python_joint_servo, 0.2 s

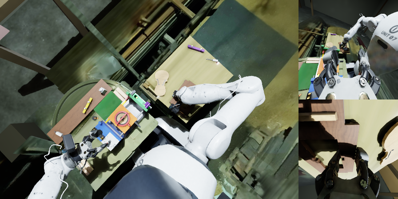R joints -125 -9 74 -114 -92 -29 31, 168 -406 11, 11 -4 -99, 99 13 10, 45. L joints -45 -56 77 -106 24 -54 69, 314 67 438, -21 -98 -1, -89 19 42, 60. Camera 231 -151 1132, 7 -8 -99, -73 -68 0
right.servo_j([-2.177, -0.153, 1.300, -1.994, -1.609, -0.510, 0.547])
right.gripper.move(0.045)
left.servo_j([-0.787, -0.980, 1.336, -1.847, 0.412, -0.948, 1.197])
left.gripper.move(0.060)

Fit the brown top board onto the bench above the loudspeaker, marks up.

right.servo_j([-2.238, -0.014, 1.309, -2.041, -1.505, -0.405, 0.550])
right.gripper.move(0.000)
